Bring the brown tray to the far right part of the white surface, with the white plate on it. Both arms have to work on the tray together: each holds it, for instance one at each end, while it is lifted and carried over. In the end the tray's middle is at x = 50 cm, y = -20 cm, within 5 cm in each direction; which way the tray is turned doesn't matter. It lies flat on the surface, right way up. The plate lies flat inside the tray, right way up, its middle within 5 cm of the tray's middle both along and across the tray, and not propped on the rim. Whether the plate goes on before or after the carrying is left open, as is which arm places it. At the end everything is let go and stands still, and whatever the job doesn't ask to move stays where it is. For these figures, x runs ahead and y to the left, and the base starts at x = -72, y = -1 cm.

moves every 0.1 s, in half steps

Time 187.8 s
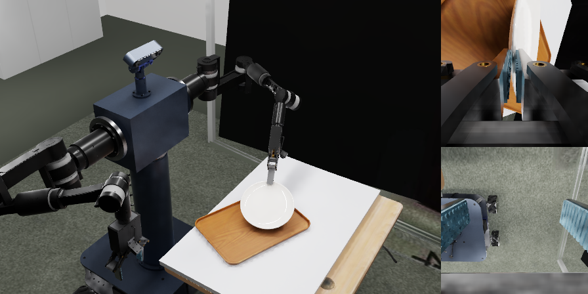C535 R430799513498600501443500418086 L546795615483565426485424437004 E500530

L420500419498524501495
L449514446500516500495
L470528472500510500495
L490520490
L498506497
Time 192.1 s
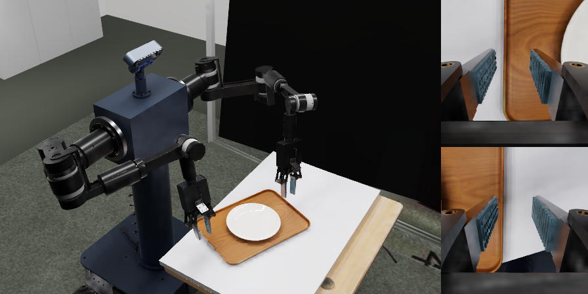C535 R488807561518597486417507444036 L566807615504597475418489445036 E500530

R526504523 L515500497509508489500
R506502508
hold
hold
hold
R503516498 L503516498
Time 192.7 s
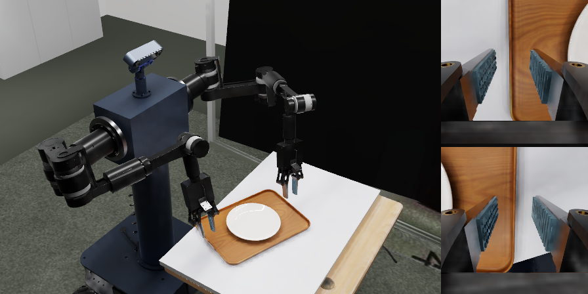C535 R490807563518597485417507444036 L568807614506597478416493446036 E500530

R505532497 L505532494500502500500
R508542497 L506542491
R509544496500502500500 L506546491
R507538495 L504538492
R503530498 L503528493
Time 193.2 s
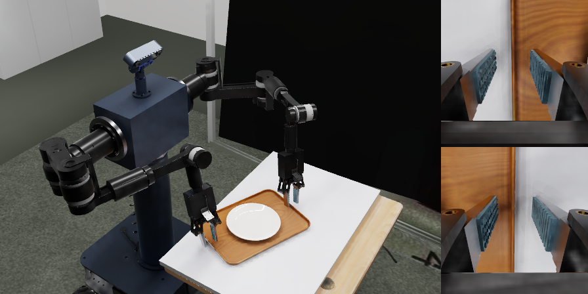C535 R492817561518597484417507445036 L569817612506597477416493447036 E500530

R502514499500500500464 L500514497498500501464
R500504500500500500464 L500504500498502501464
R500500500500500500475 L500500500500500500474
R500500500500500500494 L500500500499500498494
L500500500499502498495
